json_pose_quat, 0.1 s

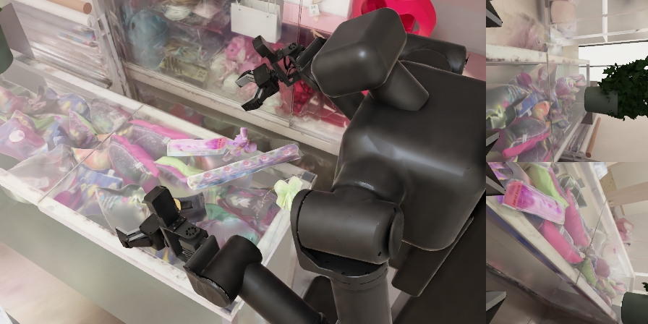R 466 -245 99, 65 53 -55, 63 -78 0, 101. L 465 227 101, 96 -13 -26, -14 -99 0, 107. Camera -37 596 914, 33 -58 -75, -87 -50 0
{"right": {"position": [0.466, -0.245, 0.099], "rotation": [0.160, -0.829, -0.293, -0.449], "gripper": 0.101}, "left": {"position": [0.465, 0.227, 0.101], "rotation": [0.042, 0.792, -0.055, 0.606], "gripper": 0.107}}

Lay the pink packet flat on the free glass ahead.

{"right": {"position": [0.468, -0.215, 0.094], "rotation": [0.179, -0.816, -0.332, -0.438], "gripper": 0.098}}
